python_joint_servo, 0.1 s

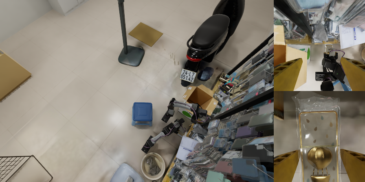R joints 70 138 87 -30 23 65, 219 169 -73, 42 -1 -91, 4 -100 2, 94. L joints 13 77 97 -84 5 11, 270 278 312, 45 1 -89, 1 -100 0, 94. Camera -58 -395 1801, -25 34 -91, 80 60 0
right.servo_j([1.213, 2.413, 1.513, -0.517, 0.409, 1.138])
right.gripper.move(0.094)
left.servo_j([0.229, 1.343, 1.701, -1.472, 0.093, 0.197])
left.gripper.move(0.094)

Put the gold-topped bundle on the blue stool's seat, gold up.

right.servo_j([1.190, 2.449, 1.510, -0.466, 0.382, 1.102])
